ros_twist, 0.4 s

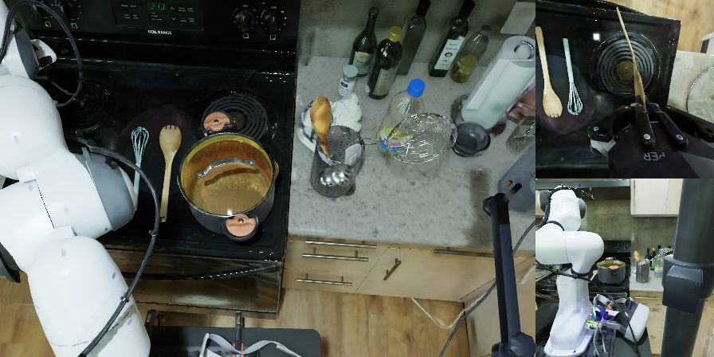R 630 363 169, -13 7 -99, 1 100 7, 6. Camera 16 -182 1098, 45 0 -89, 0 -100 0

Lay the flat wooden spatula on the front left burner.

twist: {linear: {x: 0.091, y: 0.000, z: -0.139}, angular: {x: 0.71, y: -0.27, z: -0.11}}
gripper: {position: 0.000}
